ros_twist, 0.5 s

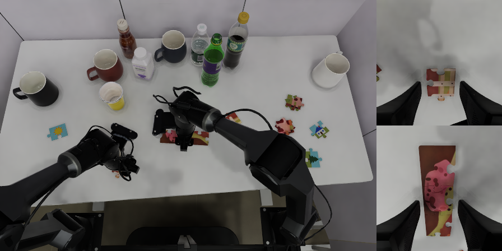R 275 -11 23, -1 0 -100, 100 -8 -1, 55. L 180 187 24, 1 0 -100, -43 -90 -1, 56. Camera -3 -2 848, 35 -3 -94, -2 -100 2

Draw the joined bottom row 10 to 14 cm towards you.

right_twist: {linear: {x: -0.002, y: 0.000, z: -0.004}, angular: {x: 0.00, y: 0.00, z: -0.01}}
right_gripper: {position: 0.055}
left_twist: {linear: {x: 0.000, y: 0.000, z: 0.000}, angular: {x: 0.00, y: 0.00, z: 0.00}}
left_gripper: {position: 0.057}
